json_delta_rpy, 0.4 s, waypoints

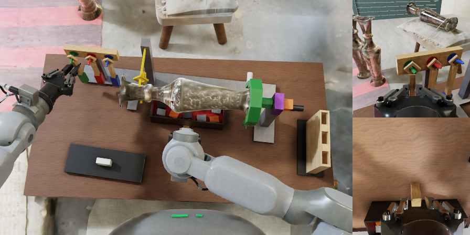R 431 20 187, 41 -2 -91, 8 100 1, 36. L 603 344 304, 83 -30 -46, -34 -94 -1, 12. Camera 135 35 1289, 31 1 -95, 4 -100 0

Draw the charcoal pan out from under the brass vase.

{"right": {"position": {"x": 3.4, "y": -0.9, "z": -7.9}, "rotation": {"roll": -0.5, "pitch": -0.1, "yaw": 0.4}, "grip": 0.00}, "left": {"position": {"x": 2.2, "y": 0.0, "z": -4.6}, "rotation": {"roll": 0.1, "pitch": 0.2, "yaw": 0.1}, "grip": 0.00}}
